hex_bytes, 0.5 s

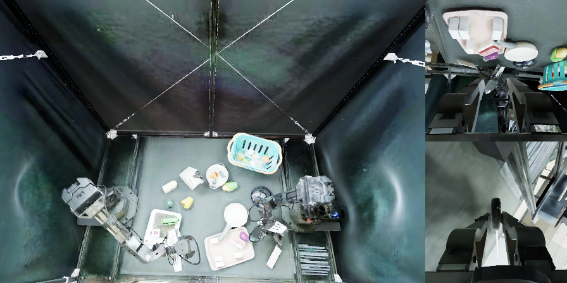R 337 1206 48, 33 59 -74, 53 -76 -37, 10. L -57 1068 33, 76 62 19, -25 1 97, 30. Camera 1244, 2 90 44, 100 -2 0

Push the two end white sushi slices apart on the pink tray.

8018007FE800800800FFF800800800800800800821
